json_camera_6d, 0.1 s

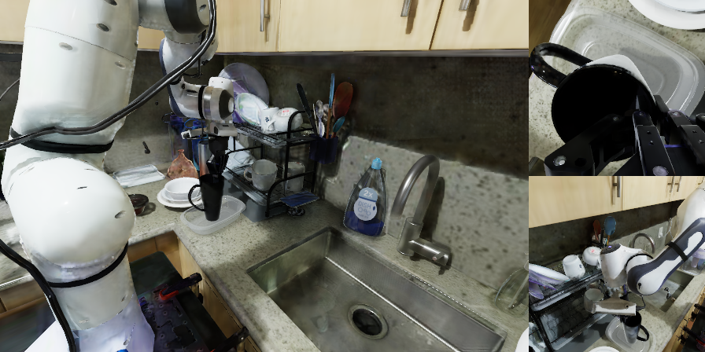R -171 13 927, -9 95 29, 29 -26 92, 7. Camera 705, 3 -91 -41
{"arm": {"position": [-0.171, 0.013, 0.927], "rotation": [-0.954, -0.170, 0.248, 0.286, -0.258, 0.923], "gripper": 0.007}}

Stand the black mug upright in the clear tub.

{"arm": {"position": [-0.170, 0.020, 0.935], "rotation": [-0.952, -0.158, 0.262, 0.297, -0.276, 0.914], "gripper": 0.028}}
